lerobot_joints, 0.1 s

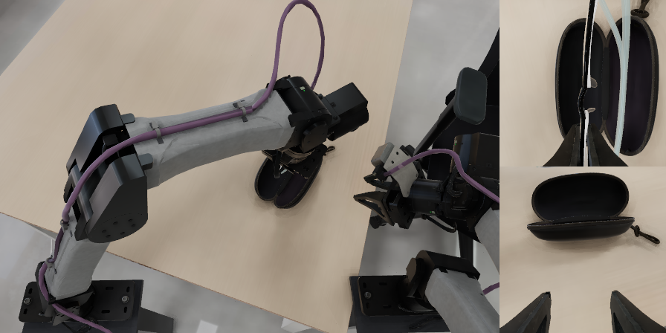R joints -13 46 24 -46 -46 -58, 178 -226 121, 41 65 -64, 82 -57 -5, 41. L joints -64 125 111 -66 -17 -28, 251 -82 126, 34 0 -94, -53 -83 -19, 4. Camera -77 -2 727, 45 -1 -89, -2 -100 0
{"right_j1.pos": -13.0, "right_j2.pos": 45.9, "right_j3.pos": 23.7, "right_j4.pos": -46.4, "right_j5.pos": -46.4, "right_j6.pos": -57.8, "right_grip.pos": 46, "left_j1.pos": -63.7, "left_j2.pos": 125.3, "left_j3.pos": 111.0, "left_j4.pos": -66.5, "left_j5.pos": -17.5, "left_j6.pos": -28.2, "left_grip.pos": 5}

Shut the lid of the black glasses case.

{"right_j1.pos": -14.7, "right_j2.pos": 42.9, "right_j3.pos": 22.5, "right_j4.pos": -49.6, "right_j5.pos": -46.5, "right_j6.pos": -59.7, "right_grip.pos": 45, "left_j1.pos": -63.9, "left_j2.pos": 127.5, "left_j3.pos": 109.3, "left_j4.pos": -68.0, "left_j5.pos": -20.2, "left_j6.pos": -29.7, "left_grip.pos": 0}
